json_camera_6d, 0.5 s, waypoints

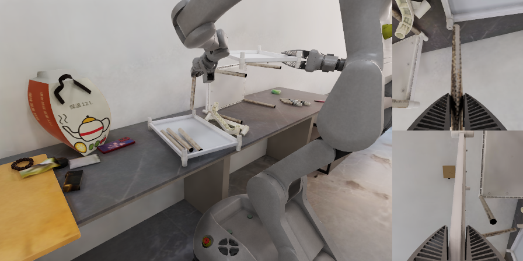R 443 -372 1170, -85 -28 44, -7 90 43, 30. L -6 -298 1232, -30 10 95, -94 11 -31, 21. Camera 503, 0 -92 -39
{"right": {"position": [0.443, -0.372, 1.170], "rotation": [0.516, -0.335, 0.788, -0.073, 0.900, 0.430], "gripper": 0.030}, "left": {"position": [-0.006, -0.298, 1.232], "rotation": [0.140, 0.988, -0.060, -0.943, 0.115, -0.313], "gripper": 0.021}}

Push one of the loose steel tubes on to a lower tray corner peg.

{"right": {"position": [0.442, -0.372, 1.170], "rotation": [0.517, -0.334, 0.788, -0.073, 0.900, 0.429], "gripper": 0.000}, "left": {"position": [0.011, -0.297, 1.240], "rotation": [0.140, 0.989, -0.058, -0.942, 0.115, -0.314], "gripper": 0.012}}
